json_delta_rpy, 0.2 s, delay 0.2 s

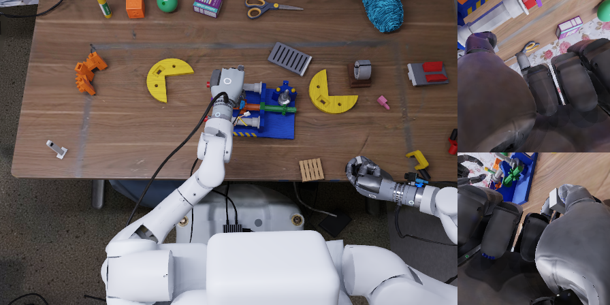R 330 -343 54, 95 14 -26, 15 -99 0, 10, tips -52 -159 226, -51 -174 225, -25 -142 130, -7 -151 124, 12 -154 121. L 553 6 128, 42 -7 -90, 90 17 41, 35, tips -55 143 227, -55 187 228, -20 146 129, -1 148 123, 18 153 118. Camera -14 54 1279, 29 -1 -96, -2 -100 0

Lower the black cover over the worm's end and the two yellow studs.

{"right": {"position": {"x": 0.8, "y": 0.3, "z": 0.9}, "grip": 0.00}, "left": {"grip": 0.39}}
